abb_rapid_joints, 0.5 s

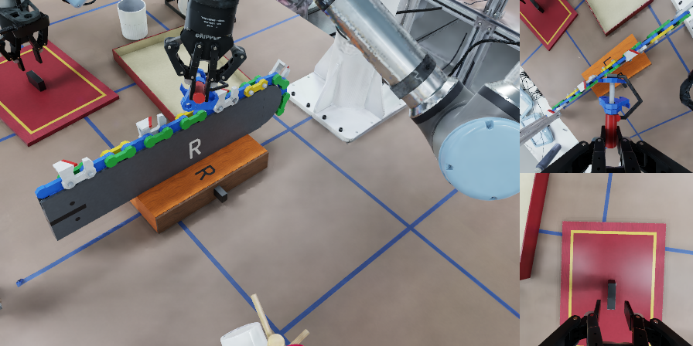R joints 65 -68 75 -75 130 -62, 640 -537 88, 0 0 -100, 100 10 0, 45. L joints -45 -150 -102 -60 -107 67, 548 77 351, 23 5 -97, -80 57 -16, 20. Camera 936 621 904, -47 -46 -75, -75 66 7
T_ROB_R: MoveAbsJ [65.0,-67.7,75.1,-74.9,129.8,-62.4], vmax, fine, tool0;
T_ROB_R: g_MoveTo 44.8;
T_ROB_L: MoveAbsJ [-45.0,-149.6,-101.9,-60.5,-106.8,66.9], vmax, fine, tool0;
T_ROB_L: g_MoveTo 20.5;

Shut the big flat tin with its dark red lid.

T_ROB_R: g_MoveTo 44.7;
T_ROB_L: MoveAbsJ [-45.4,-151.0,-93.8,-59.1,-100.0,80.1], vmax, fine, tool0;
T_ROB_L: g_MoveTo 0.3;
